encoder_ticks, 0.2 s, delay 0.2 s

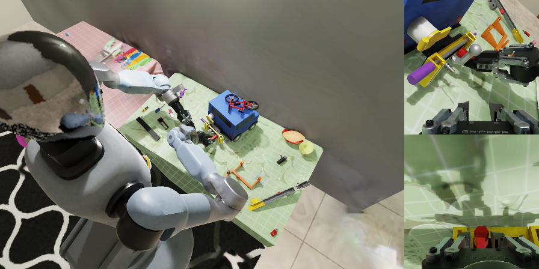R joints -16 76 -55 87 -90 -3 -77, 527 12 44, 69 -11 -71, 16 99 1, 27. L joints 1 -49 62 -53 -66 14 65, 490 114 67, -8 -84 -53, -79 -27 55, 27. Camera -15 -393 1122, 41 36 -84, 67 -75 0
1868,2912,1419,3032,1021,2014,1171,27,2061,1489,2750,1447,1302,2203,2791,27

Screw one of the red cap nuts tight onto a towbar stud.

1893,2981,1393,2962,1030,2077,1090,27,2061,1489,2750,1447,1302,2203,2791,27
